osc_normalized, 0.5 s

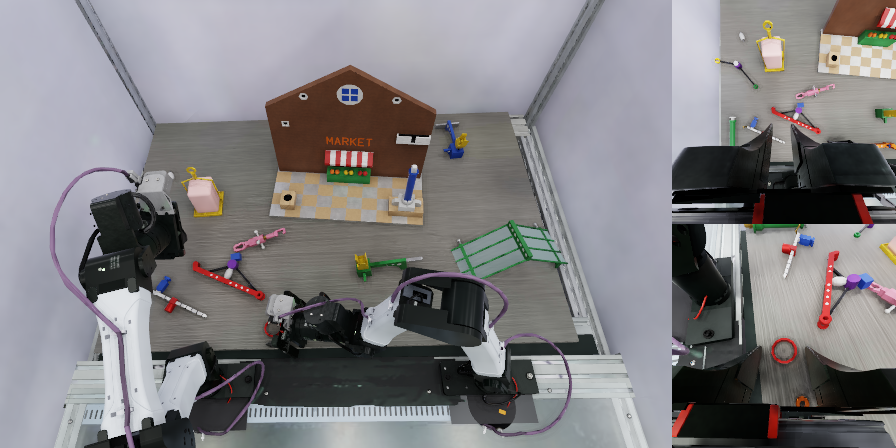R 112 167 19, 18 92 -35, 98 -19 2, 69. L 240 338 236, 76 -1 -65, 0 -100 1, 25. Camera -162 7 966, 50 1 -87, -1 -100 -2

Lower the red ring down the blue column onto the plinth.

[0.000, 0.004, 0.002, 0.007, -0.001, 0.001, 1.00, 0.000, 0.000, 0.000, 0.000, 0.000, 0.000, 0.39]
